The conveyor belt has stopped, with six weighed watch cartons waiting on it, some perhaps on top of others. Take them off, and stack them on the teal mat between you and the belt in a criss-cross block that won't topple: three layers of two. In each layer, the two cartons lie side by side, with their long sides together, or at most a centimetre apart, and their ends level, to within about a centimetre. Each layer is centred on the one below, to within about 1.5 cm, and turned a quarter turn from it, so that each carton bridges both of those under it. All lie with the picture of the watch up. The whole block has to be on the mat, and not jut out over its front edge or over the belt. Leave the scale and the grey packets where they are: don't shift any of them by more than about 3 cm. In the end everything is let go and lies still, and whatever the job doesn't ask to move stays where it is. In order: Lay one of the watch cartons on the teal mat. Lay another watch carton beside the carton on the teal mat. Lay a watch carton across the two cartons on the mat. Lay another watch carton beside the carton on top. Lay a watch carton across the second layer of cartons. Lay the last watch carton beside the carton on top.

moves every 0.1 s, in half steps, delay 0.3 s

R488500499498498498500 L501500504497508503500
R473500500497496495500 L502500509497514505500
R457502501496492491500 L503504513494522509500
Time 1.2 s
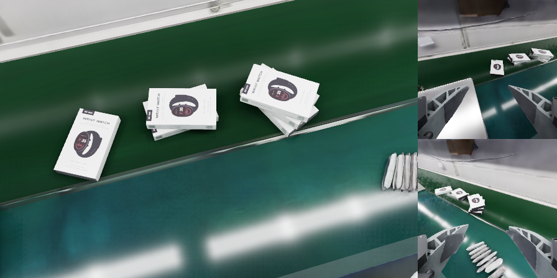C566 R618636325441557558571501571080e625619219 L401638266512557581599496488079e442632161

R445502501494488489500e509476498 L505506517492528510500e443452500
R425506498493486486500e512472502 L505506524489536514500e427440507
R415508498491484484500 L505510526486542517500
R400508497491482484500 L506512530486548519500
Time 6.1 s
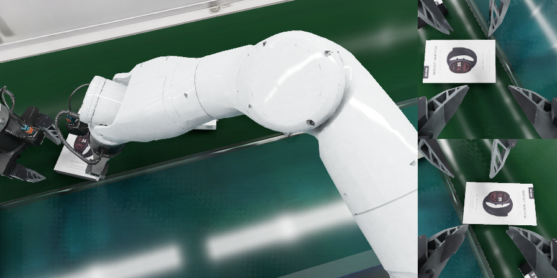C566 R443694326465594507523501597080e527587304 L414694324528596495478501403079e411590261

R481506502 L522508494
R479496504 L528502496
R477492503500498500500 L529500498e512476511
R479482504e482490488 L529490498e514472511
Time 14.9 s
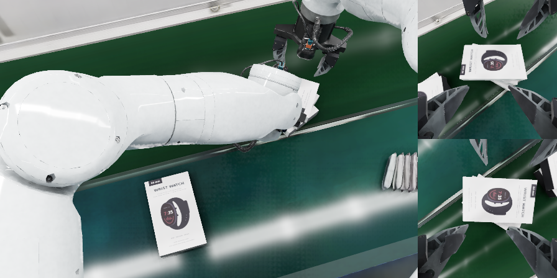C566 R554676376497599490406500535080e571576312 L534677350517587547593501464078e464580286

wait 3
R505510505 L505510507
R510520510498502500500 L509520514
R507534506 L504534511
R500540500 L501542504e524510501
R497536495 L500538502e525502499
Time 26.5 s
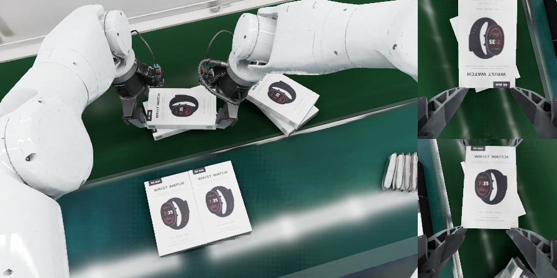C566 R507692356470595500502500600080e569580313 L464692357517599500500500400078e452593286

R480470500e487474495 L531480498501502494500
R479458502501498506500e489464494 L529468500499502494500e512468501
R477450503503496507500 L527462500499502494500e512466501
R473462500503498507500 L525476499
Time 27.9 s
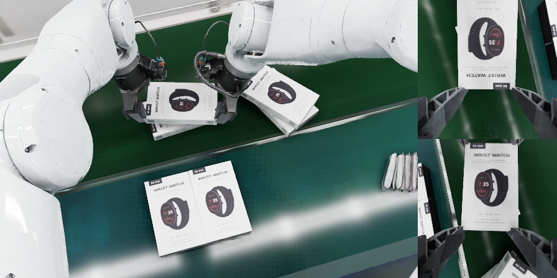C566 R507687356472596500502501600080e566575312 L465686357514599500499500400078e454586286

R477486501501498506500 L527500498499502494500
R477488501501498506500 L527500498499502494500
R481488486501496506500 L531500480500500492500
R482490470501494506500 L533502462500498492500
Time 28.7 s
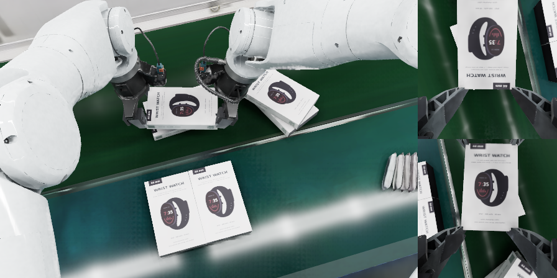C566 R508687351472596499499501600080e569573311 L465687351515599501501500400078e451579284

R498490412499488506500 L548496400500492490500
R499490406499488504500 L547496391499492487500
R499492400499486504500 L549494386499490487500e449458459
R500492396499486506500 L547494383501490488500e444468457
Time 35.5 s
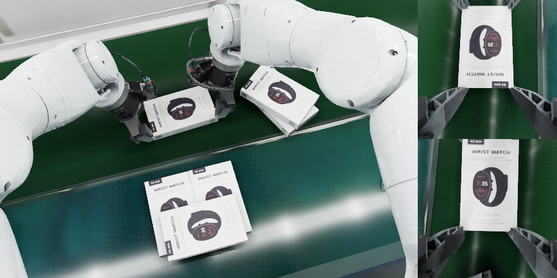C566 R504698365482598494468500595080e551591313 L465698351528595510533500406078e439587282

R478466489 L523464505
R478460489 L523456505501502494500
R478472489e491472496 L523468505501502494500
R478486489e489482496 L523482505501502494500
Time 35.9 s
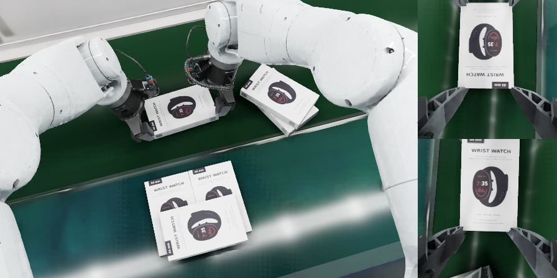C566 R504695365483598494467500594080e550589313 L465695351526596510533500406078e441584282

R480496490 L524492503501500494500
R478496489 L523492505501500494500
R478496489 L523492505501502494500
R478496489 L523492505503502495500
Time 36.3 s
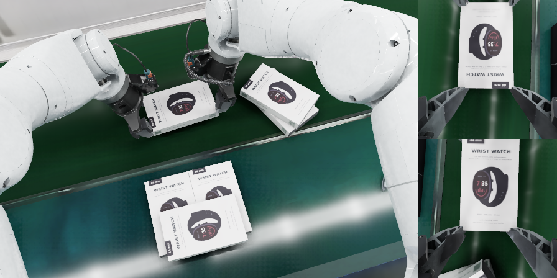C566 R504692365483598494467500594080e550585313 L465692351526596509533500406078e441582282

R478496489 L523492505503502495500
R478496489 L523492505501502494500
R478496489 L523490507501502494500
R478496489 L523492507501502494500
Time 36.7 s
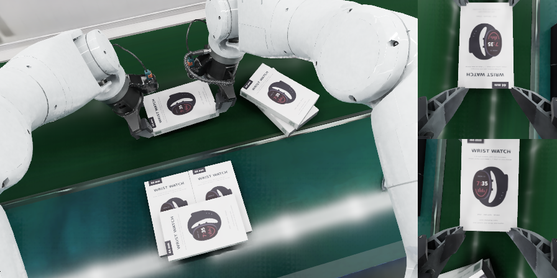C566 R504692365483598494467500594080e550585313 L465692351526596510533500406078e440582282

R478496489 L523492505503502495500
R478496489 L523492505503502495500
R481490474 L524486491501502494500
R482482457499500506500 L528480475501502494500
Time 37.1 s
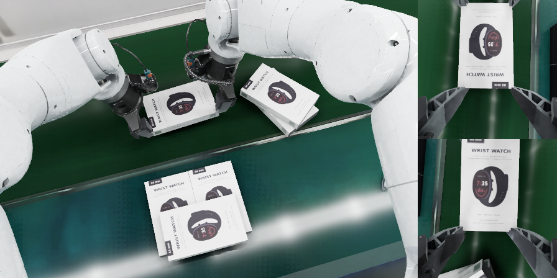C566 R504692365483598494467500594080e550584313 L465692351526596509533500406078e440581281

R487474438496502507500 L531472458501504494500
R489470426496502509500 L534468446501504494500
R490470412496502511500 L535468432501506496500
R491470400496502511500 L535468422501506496500
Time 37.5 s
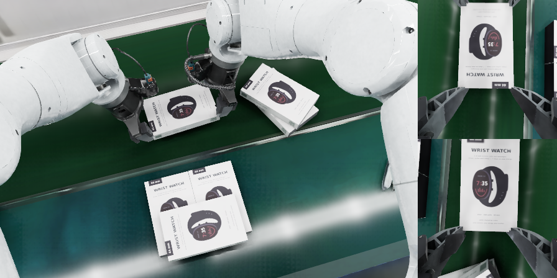C566 R506690359483598494468500595080e554579312 L466690346527596509533500406078e438576279

R491474388496502511500 L536474409501506496500
R492476382496502511500 L535480403501506496500
R492482384494502511500 L536486405501508494500
R490486392495504513500 L535490411501508494500e465480464
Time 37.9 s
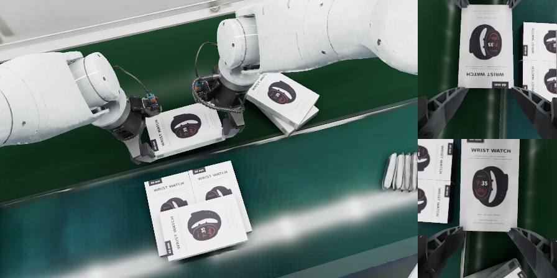C566 R509687342480598495471499596080e563568310 L469686330526596508530500405078e433566273

R489490406496502511500 L534494425501506494500e467490471
R492494421496502509500 L538494438501504494500
R486502448498500510500e526510501 L530502465503504495500
R481508465496500509500e517520506 L526510481501504494500
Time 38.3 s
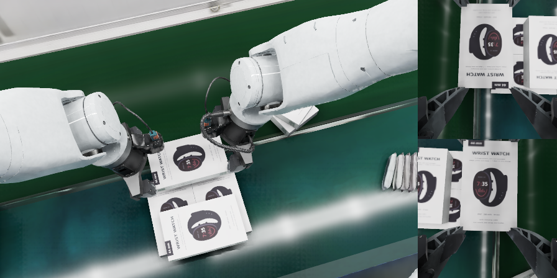C566 R511687323476597493474500596080e571563307 L471686311526596507527499404078e427561267

R476502481496500507500 L522506494501502494500
R476494487498498508500 L520498500501502494500
R475490491498498508500 L520494504503502495500
R475490491498498508500 L520494504503502495500
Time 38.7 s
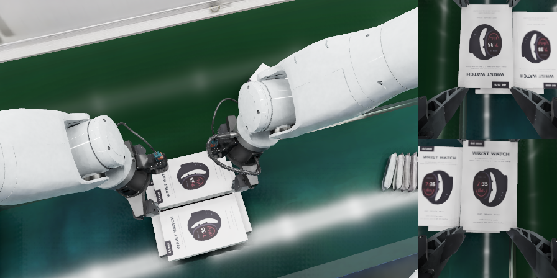C566 R513689317475597493475500597080e574563307 L472688306525596506526500404078e425561265

R475490491498498508500 L520494504501502494500
R475490493498498508500 L520494504501502494500
R475490493498498508500 L520494504501502494500
R475490493498498508500 L520494504503502495500
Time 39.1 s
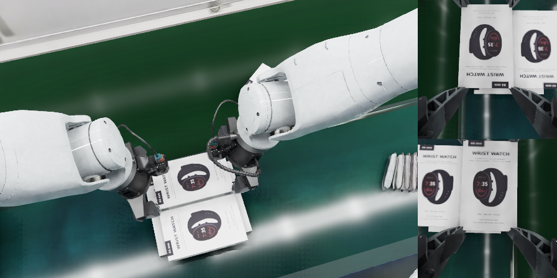C566 R513689317475597493475500597080e574564307 L472688306525596507526500403078e425561265

R475488493498498508500 L519494506503502495500
R473496492498498508500 L519502506501502494500
R473504492498500508500 L517510506501502494500
R477506493498500508500 L513512505501502494500
R479504493498498508500 L511510504503502495500
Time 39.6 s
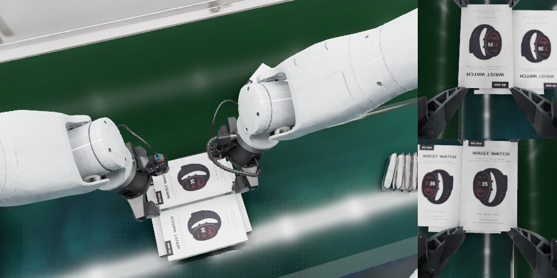C566 R513690317476597493475500597080e574564308 L473689306525596507526500403078e426561266

R492502498498498508500 L503508503503502495500
R503504503498500508500 L496504499
R508496502 L492496498
R514490503 L488490498
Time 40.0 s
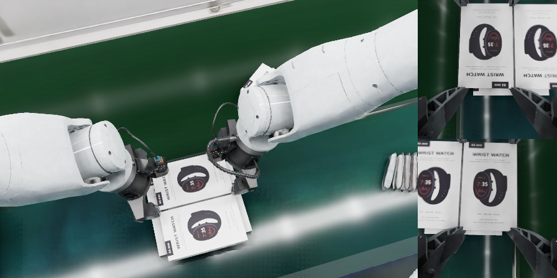C566 R513692317474596493475500597080e574565308 L472692306527596507525500403078e425563266

R518470510500498498500 L498470502500496500500
R519454518502496498500 L509456508500494498500
R532454542502488498500 L541456527503488495500e494494491
R549464557503482497500 L565464540504480493500e499510504
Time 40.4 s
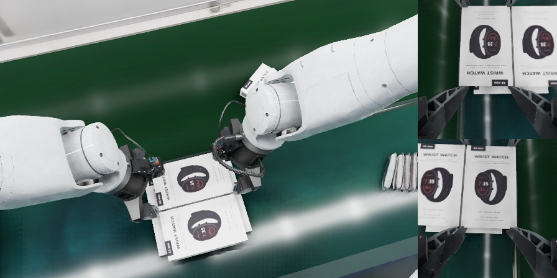C566 R515690317472596491474501596080e577564307 L471689305528596507526500403078e424562265

R565480581505480495500e526498491 L593480552504476489500
R574490587505476495500e525510497 L602494560507474487500
R579498588503476497500 L610500562507472487500
R584500585503474495500 L609502564506472489500
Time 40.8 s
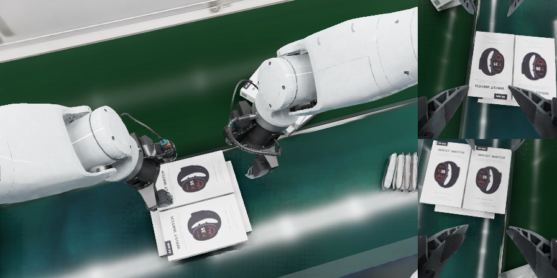C566 R523682326476596489460500592080e580560304 L483682313532594514539500408078e425563266

R586502586503474495500 L611502566506474489500e545554550
R585502583503476495500 L610502568506472489500e553552548
R587504582505476495500 L610502568506472489500
R585504579505476495500e514544513 L610500570508474490500
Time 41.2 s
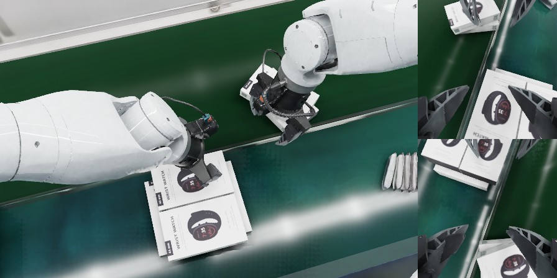C566 R538681343481597486441500581080e583564305 L505682326535590525557501418078e434571275

R581504572503480497500e512546513 L598500568508476491500
R568504565502482498500 L589502562508478493500e588520527
R560504556503484497500 L572502554508480493500e584508518
R549504547503486497500 L553502548507484497500
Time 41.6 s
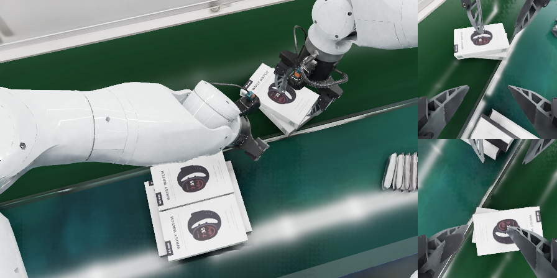C566 R555681359486598485427500568080e583570308 L526682340535586537572500431078e447579283

R536502534502490498500 L533502538504488499500
R528502524502494498500 L530502525504492499500
R514502513 L516502514e531494500
R503502505 L505502505e521488498
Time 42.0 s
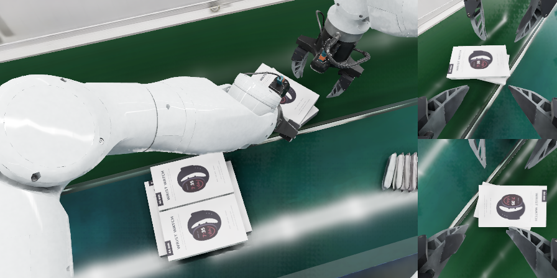C566 R565682368490598486420500560080e582576310 L539682349534583544580499440078e460582286

L492500507
L495500505
hold
hold
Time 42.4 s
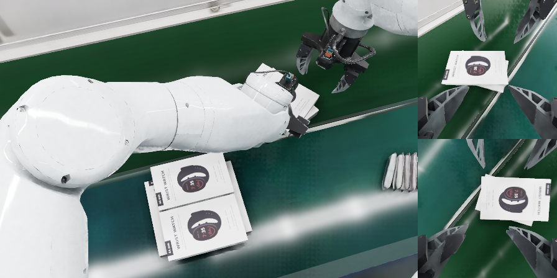C566 R567682370490599486419500559080e582578310 L541682351533583546581500441078e465582287

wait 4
R501522496 L500522500
R501546494 L502546500
R502552492 L502554498
R501546494 L502548500e526520501
R492526490 L506524509498502500500e529504500
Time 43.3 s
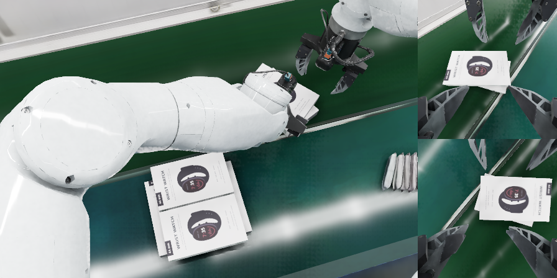C566 R566686369490599486419500559080e582580311 L541686351533582546581500442078e466584287

R487510483 L507506516
R481502484 L505490524
R479502483 L508486522
R481494484 L508476518
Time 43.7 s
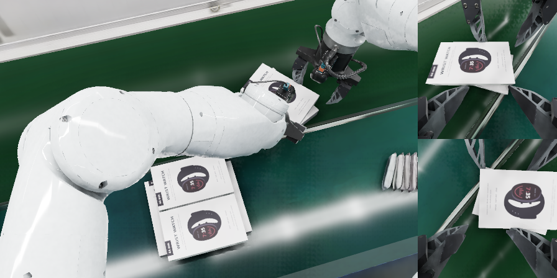C566 R565692367491599486419500559080e581583311 L542692352533583544580499441078e470587287

R481484484495496505500 L506466518
R483474484495496505500 L509452516505500497500e505466497
R483470482495498505500 L509446516505500497500e503462495
R483482484495498505500 L508460518507500497500
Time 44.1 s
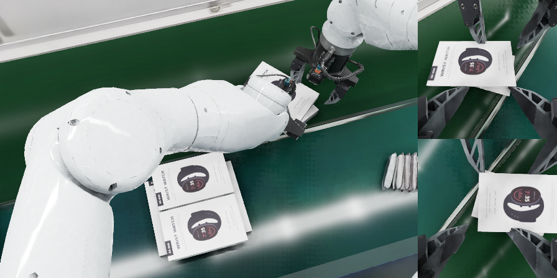C566 R565690368492599488420501560080e581580311 L542691353532585542580499440078e472586287

R485498483495496505500 L509474516507500497500
R483506482495496505500 L509480514507500495500
R485506483495496505500 L509480516505500495500
R485506485495496503500 L509482516505498497500
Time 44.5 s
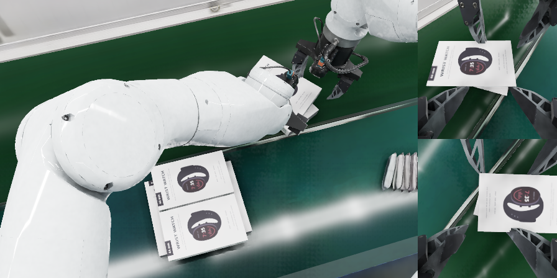C566 R565685368492599488420501560080e582577310 L542686353532585542580500440078e472582286

R485506485495498503500 L511482517505498497500
R485506485497498503500 L511482517507500497500
R485506485497496503500 L509482516507500495500
R485504485495496505500 L509482516505500495500
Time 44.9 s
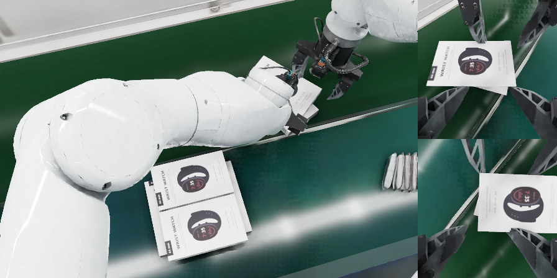C566 R565685368492599488420501560080e582577310 L542686353532585542580500440078e472582286

R483504484495498505500 L509482516505500497500
R483506484495498505500 L509482516505498497500
R483506484495498505500 L508482518507498497500
R474504470495500505500 L497480505505502497500
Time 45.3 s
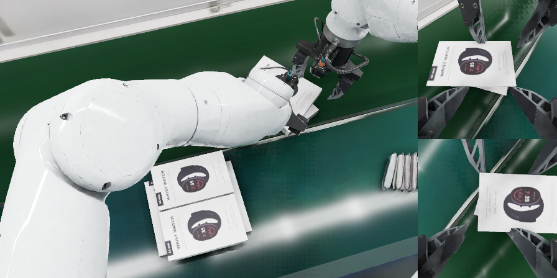C566 R565685368492599488420501560080e582577310 L542686353532585542580499440078e471582286

R462502455495504503500 L485480493505506497500
R448498438497508505500 L470478477505510497500
R440496424495510505500 L462476465502514498500
R428494407494512507500 L451476453500518500500
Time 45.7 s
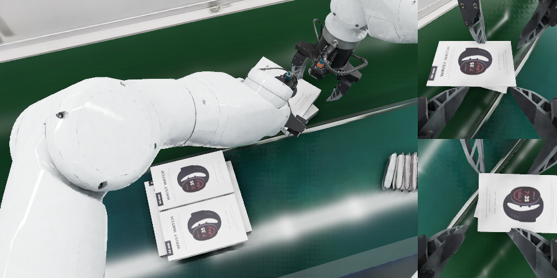C566 R563685365492599488422501562080e583575309 L540686351533585541579499439078e469580286

R417492399494514507500 L442476445502520500500
R411492389494516507500 L438478436502520500500
R409490387494516507500 L437478431500522500500
R407490386494516507500e513482486 L437480431500522500500
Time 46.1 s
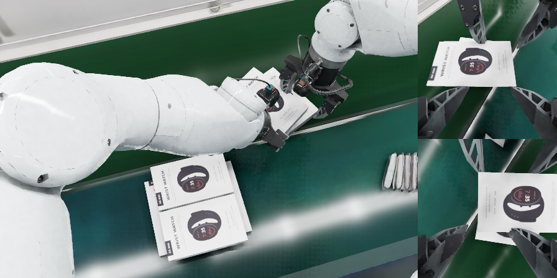C566 R552684351490599490430500571080e585567306 L528684340535586536571500430078e459572283

R405490390494516507500e512492492 L436482433500522498500
R403492389494516507500 L439486432500522500500e436472464
R403492389496514507500 L439486430500522500500e436476462
R403492389496514507500 L444488429498522500500
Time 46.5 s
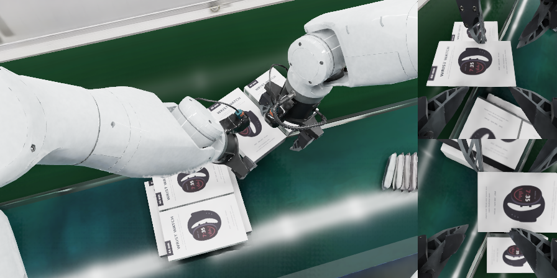C566 R538684332488599490442501582080e586563303 L512683324538588528560500420078e447563278

R403492389496514507500 L444488429498522498500
R402492391496514507500 L444488429500524498500
R402492391498512508500e476540526 L446488427500524498500
R405492398498512508500e470546526 L451488430500522498500e451482451
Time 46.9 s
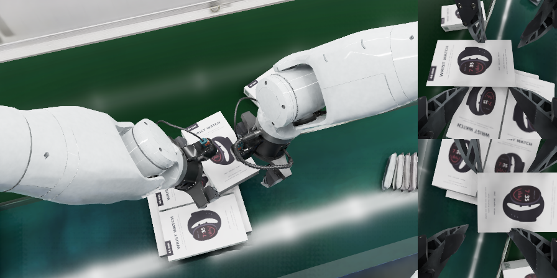C566 R523684313486599492457501590079e584564305 L496683309538590520547500412078e436557270

R406492402496512509500 L455490431498520498500e451488451
R417490417498508510500 L467490444498516498500
R427490431500506510500 L477490454501514496500
R439490448498504510500e438486503 L491488467501512494500
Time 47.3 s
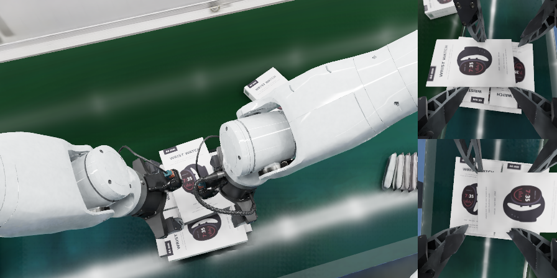C566 R508684295485599494470501595079e578570309 L481683295537592513533500406079e428553261

R449490459498502510500e439470497 L499488475501508494500
R463490482502500509500 L513486495504506493500
R473490490500498508500 L522488501504504493500
R477490495500498508500 L527488506504502491500e491504494
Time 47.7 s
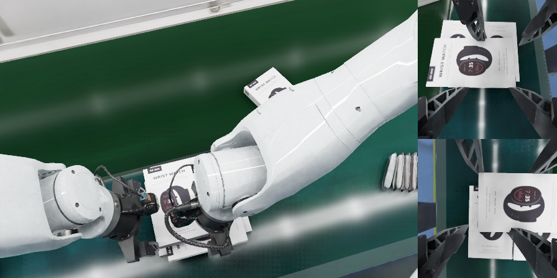C566 R500684285484598495476501597079e569572311 L473683286536593509526499403079e425551256

R477490495500498508500 L527488506504502491500e491504494
R477492495500498508500 L527488506504502493500
R477492495498498508500 L527490506504504493500
R477490495498498508500 L527488506504504493500
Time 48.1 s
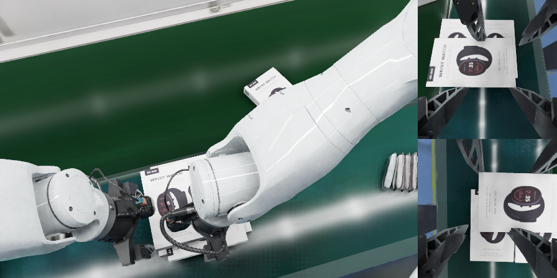C566 R500684284484599495475501597079e566570311 L472683286536593509526499403079e424551255

R477490495500498508500 L527488506504504493500
R477492495500498508500 L527488506504502493500
R477490495500498508500 L527488506504502493500
R477490495500498508500 L527488506504502493500
